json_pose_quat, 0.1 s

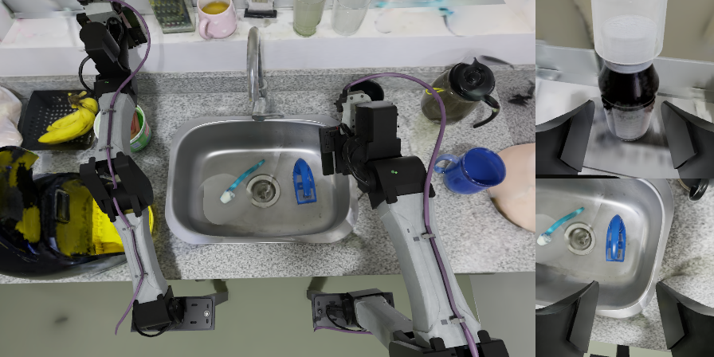R 341 -185 377, 63 10 -77, 17 -99 0, 66. L 740 367 387, 98 18 2, 18 -98 0, 76. Camera 78 -20 1001, 32 0 -95, -2 -100 -1
{"right": {"position": [0.341, -0.185, 0.377], "rotation": [0.027, -0.938, -0.079, -0.336], "gripper": 0.066}, "left": {"position": [0.740, 0.367, 0.387], "rotation": [0.064, -0.697, -0.063, -0.711], "gripper": 0.076}}

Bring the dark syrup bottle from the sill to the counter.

{"right": {"rotation": [0.027, -0.938, -0.079, -0.337]}, "left": {"position": [0.740, 0.367, 0.386], "rotation": [0.063, -0.698, -0.063, -0.711]}}
